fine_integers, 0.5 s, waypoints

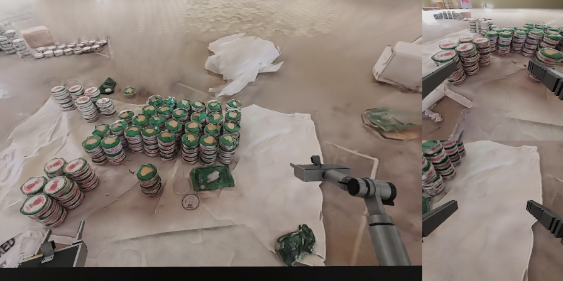R 657 -385 235, 75 1 -67, 2 -100 1, 92. L 388 480 259, 91 29 -31, 31 -95 0, 92. Base. Head 0 47. Camera 145 2 926, 69 1 -72, 0 -100 -1
65706,-38532,23536,28654,400,12843,9200,38834,47954,25895,-23757,-3722,-17272,9200,0,0,0,-2,8138

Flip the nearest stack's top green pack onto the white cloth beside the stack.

65713,-38521,23553,28649,405,12855,9200,38838,47952,25896,-23753,-3732,-17285,9200,1785,-1701,-271,0,8136
